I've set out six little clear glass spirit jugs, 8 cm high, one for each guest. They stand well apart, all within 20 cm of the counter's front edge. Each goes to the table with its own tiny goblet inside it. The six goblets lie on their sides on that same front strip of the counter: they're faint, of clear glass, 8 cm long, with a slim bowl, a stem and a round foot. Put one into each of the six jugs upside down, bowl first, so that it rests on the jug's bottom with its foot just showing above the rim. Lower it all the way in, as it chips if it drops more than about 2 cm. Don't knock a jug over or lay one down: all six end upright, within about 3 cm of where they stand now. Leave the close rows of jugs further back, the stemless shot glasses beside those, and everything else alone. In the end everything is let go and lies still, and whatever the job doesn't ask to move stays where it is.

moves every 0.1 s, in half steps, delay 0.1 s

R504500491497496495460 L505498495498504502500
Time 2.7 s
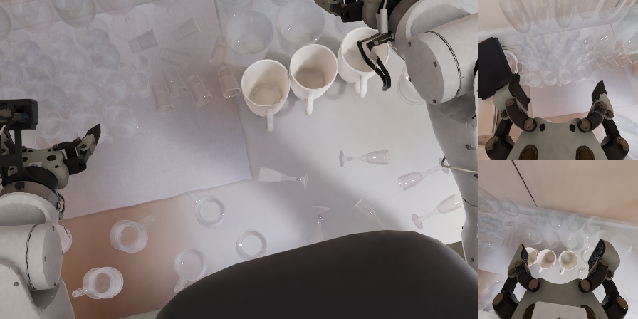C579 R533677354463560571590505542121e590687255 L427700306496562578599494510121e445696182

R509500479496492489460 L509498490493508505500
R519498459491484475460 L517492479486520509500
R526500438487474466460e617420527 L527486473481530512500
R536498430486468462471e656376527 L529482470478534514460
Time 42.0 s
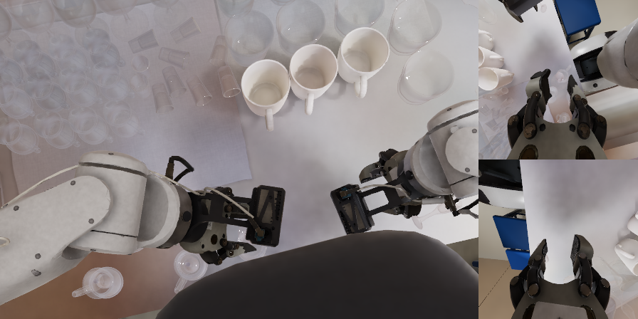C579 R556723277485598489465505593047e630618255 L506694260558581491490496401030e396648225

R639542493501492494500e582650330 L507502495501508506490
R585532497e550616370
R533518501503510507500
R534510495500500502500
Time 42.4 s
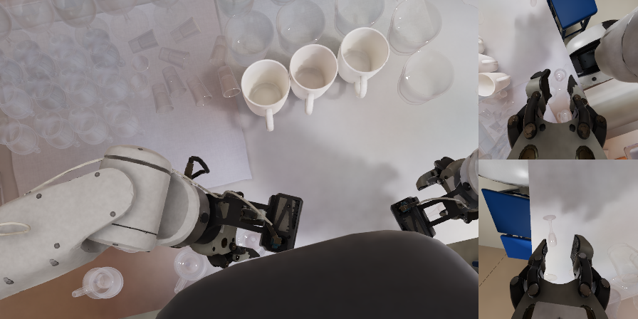C579 R579730276492599491460505591047e641635234 L508695259553584488485495401030e399647230

R566520490498494500500
R567522486496494499500e505446485
R567522486496492499500e505450487
R554518488497494497500e502458492
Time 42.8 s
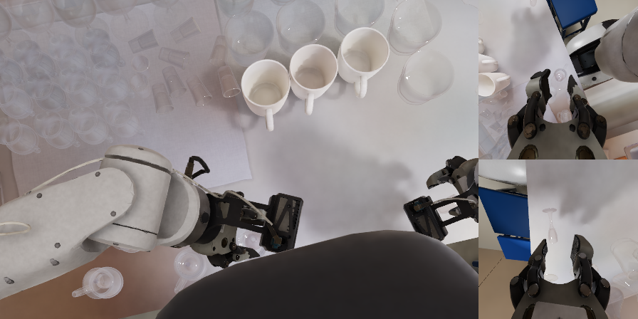C579 R584731277490599493460503591047e642633230 L508695259553584488485495401030e399647230

R542514487495494495500e500470498
R525510487495496497500
R510506490
R505502495
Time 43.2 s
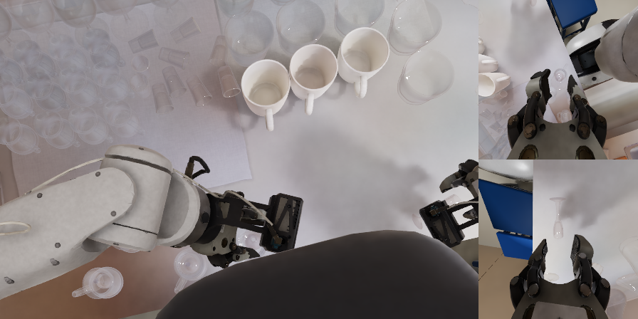C579 R589733276491599490457505590047e642628229 L508695259553584488485495401030e399647230

hold
hold
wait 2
R500510500 L500506498
R500520500 L500512498498500502490
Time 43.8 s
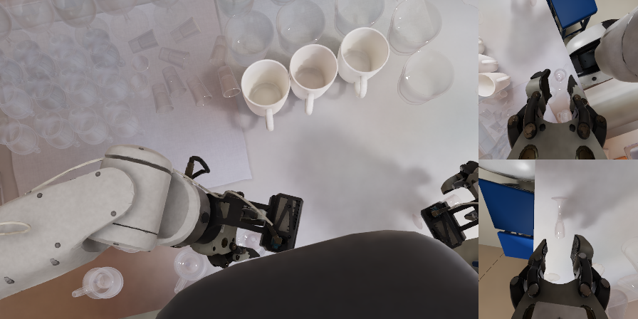C579 R590733275491599490457505590047e642628230 L508695259553584488485495401030e399647230

R498540498 L501526496
R499554496 L501538496497498503490
R497546493 L501548494
R497532493 L503550497
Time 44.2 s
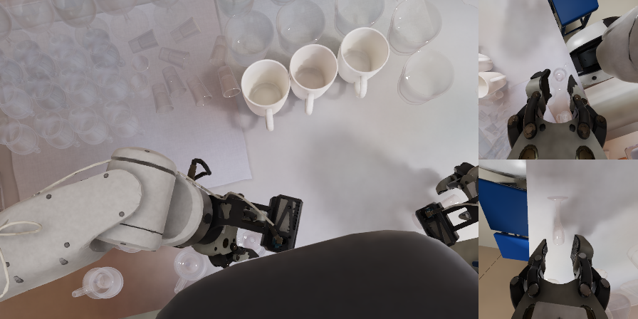C579 R590740276491599491457505590047e642631232 L508701259551585487485494401030e400649230

R499516496500500500460 L501552496
R499506496500500500460 L501552496
R499498496498500500466 L501550494
R500494498498500500477 L501546494
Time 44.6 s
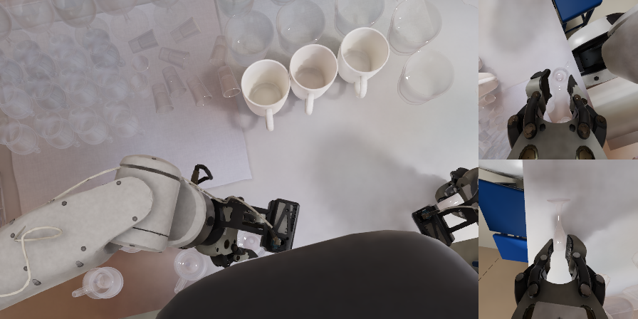C579 R590743275491599490457505590023e642632233 L507711259551585487485494401030e401654229

R496468501500500500477 L503532497
R491442504502500502477 L503520497
R459436507499502512490 L503510497500500498519
R431440507498506518490 L501504496500500498519
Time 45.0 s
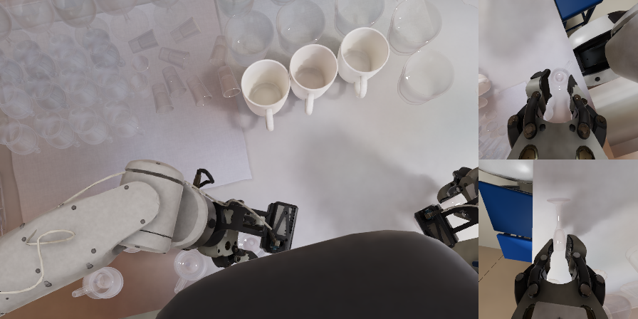C579 R587736274488599488457506590023e642630232 L508717258551585487485494401031e402657228

R391452508496508528490 L498494498498500500516
R363462508494510538490 L498486500
R351464505491508539490 L497458503500498498500
R350464503489508539490 L497432505
